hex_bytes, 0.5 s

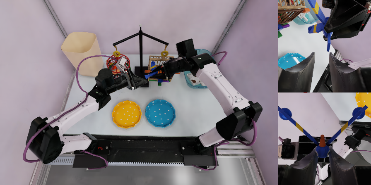R 51 537 429, -74 61 28, 35 71 -61, 17. L 8 554 401, 87 5 48, 37 -73 -58, 24. Camera 849, -2 86 51, 100 3 0

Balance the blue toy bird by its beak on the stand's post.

80B8118007EE80D800FFF7FB7FE8AB8007F5800BA1
